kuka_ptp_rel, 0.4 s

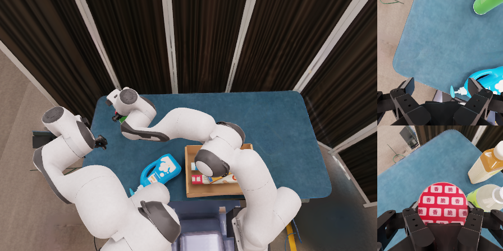R joints 42 45 17 -75 -19 146 -36, 490 444 210, 27 38 -89, 82 -57 0, 58. L joints 39 -39 7 -153 4 114 -30, 234 495 302, 0 0 -100, 46 -89 0, 85. Camera -93 49 1205, 47 3 -88, 5 -100 -1

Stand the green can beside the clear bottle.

R: PTP_REL {A1 0.08, A2 0.48, A3 -0.22, A4 -0.42, A5 -0.20, A6 0.92, A7 0.19}
R: GRIP(18.0)
